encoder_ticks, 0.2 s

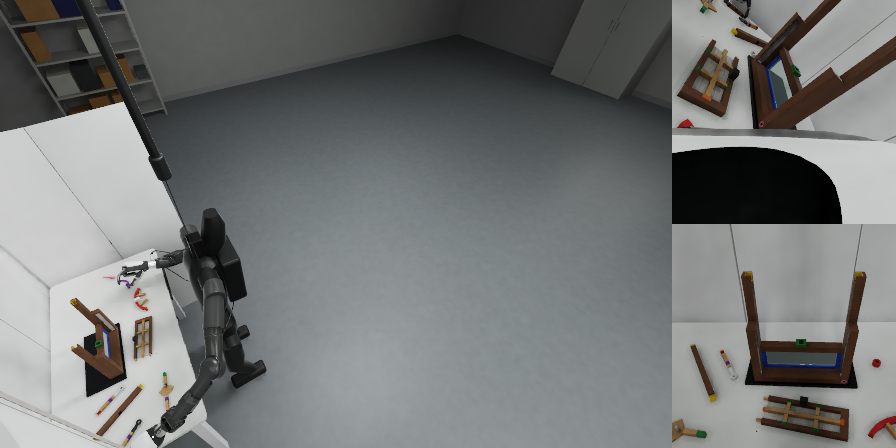R joints 11 -32 5 -24 -27 6 -13, 405 -262 165, 54 80 -26, 66 -21 72, 43, tips -61 120 175, -55 187 167, -41 122 106, -58 127 97, -85 124 93. L joints -29 60 -46 46 -9 -15 -13, 488 490 14, 7 -50 -86, 98 19 -4, 89, tips -4 96 189, -5 208 179, 5 124 115, 24 130 113, 45 130 116. Camera -29 1224 1692, -37 -59 -72, -84 53 0
2176,1680,2104,1771,1740,2117,1897,43,-61,120,175,-55,187,167,-41,122,106,-58,127,97,-85,124,93,1718,2733,1530,2576,1949,1879,1904,89,-4,96,189,-5,208,179,5,124,115,24,130,113,45,130,116

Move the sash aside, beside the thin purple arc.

2176,1680,2104,1771,1740,2117,1897,50,-61,121,175,-55,186,167,-41,122,106,-58,127,97,-85,124,93,1736,2731,1534,2573,1953,1866,1933,95,-4,97,189,-5,207,179,5,124,115,24,130,113,45,130,116
